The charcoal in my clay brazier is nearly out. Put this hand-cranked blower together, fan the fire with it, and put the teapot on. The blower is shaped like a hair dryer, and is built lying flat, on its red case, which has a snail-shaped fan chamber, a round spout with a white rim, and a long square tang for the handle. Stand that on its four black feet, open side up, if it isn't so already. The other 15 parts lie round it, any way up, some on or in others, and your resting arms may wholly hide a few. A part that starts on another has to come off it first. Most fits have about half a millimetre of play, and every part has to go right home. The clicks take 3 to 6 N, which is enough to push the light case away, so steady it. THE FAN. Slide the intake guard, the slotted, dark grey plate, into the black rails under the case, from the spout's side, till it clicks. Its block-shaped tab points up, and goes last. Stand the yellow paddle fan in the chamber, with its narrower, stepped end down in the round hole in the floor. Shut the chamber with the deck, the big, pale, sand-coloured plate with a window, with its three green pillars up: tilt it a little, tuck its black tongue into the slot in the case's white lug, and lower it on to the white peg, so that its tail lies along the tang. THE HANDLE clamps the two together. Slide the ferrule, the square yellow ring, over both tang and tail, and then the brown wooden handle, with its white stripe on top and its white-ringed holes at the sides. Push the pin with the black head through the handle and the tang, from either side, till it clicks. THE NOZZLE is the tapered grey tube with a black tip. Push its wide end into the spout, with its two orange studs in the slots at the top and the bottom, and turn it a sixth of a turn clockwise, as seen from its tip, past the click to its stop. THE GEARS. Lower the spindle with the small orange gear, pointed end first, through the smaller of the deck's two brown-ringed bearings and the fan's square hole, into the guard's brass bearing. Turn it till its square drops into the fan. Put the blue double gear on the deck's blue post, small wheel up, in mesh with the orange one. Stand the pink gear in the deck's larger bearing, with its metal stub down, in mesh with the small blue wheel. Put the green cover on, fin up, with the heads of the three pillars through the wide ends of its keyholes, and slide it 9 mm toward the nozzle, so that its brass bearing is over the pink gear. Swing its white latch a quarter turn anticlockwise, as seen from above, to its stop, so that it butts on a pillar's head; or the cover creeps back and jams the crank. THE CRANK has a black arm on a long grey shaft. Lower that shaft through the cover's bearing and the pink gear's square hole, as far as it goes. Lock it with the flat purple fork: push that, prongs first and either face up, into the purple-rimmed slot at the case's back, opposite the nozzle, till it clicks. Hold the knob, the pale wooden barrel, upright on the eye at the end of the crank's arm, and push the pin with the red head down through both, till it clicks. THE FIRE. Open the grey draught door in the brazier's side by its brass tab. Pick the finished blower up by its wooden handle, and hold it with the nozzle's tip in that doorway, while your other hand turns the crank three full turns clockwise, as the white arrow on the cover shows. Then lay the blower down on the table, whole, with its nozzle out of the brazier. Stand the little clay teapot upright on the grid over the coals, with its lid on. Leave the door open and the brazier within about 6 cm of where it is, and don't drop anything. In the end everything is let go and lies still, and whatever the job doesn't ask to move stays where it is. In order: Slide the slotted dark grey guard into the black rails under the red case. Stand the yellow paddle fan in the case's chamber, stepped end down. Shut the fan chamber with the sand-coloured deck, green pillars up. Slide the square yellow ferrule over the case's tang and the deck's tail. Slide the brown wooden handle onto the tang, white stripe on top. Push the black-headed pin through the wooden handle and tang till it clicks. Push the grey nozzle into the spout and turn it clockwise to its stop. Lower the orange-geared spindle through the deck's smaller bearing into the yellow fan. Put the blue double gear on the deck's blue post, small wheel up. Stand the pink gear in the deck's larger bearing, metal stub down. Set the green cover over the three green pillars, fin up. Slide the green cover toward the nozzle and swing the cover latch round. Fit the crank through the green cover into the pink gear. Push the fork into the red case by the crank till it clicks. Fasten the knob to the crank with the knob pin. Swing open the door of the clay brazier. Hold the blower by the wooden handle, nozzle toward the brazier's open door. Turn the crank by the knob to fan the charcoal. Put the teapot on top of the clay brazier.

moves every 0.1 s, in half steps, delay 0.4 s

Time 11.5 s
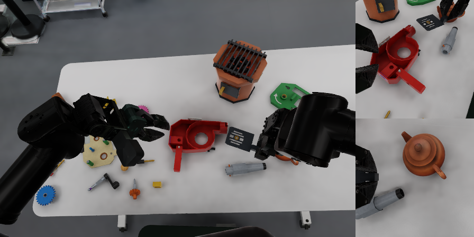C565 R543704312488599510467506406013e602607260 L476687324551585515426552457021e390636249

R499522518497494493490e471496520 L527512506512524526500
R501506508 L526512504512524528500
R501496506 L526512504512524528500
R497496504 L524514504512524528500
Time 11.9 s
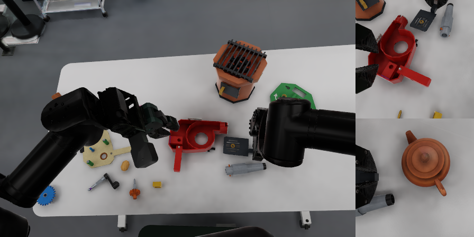C565 R542714313500600500486500401013e593605269 L481690325535592515410538479021e399636259

R495496503 L519518505514522530500
R495496503 L517518505514522530500
R496498501 L512510502507514517500
L506510503503506507500
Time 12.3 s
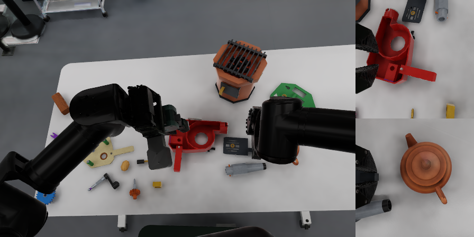C565 R543715314501600500487500401013e590605271 L486693326519596519402520498021e407636266

L501514506503504507500
L506516503501506506500e506490511
L506514503501504504500e506488511
L501512506503504505500
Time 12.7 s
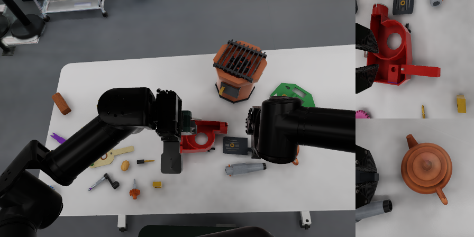C565 R543715314501600500487500401014e590605271 L488696327507597524400506508021e414635270

L503514505503504507500
L504510503
L502506500
hold
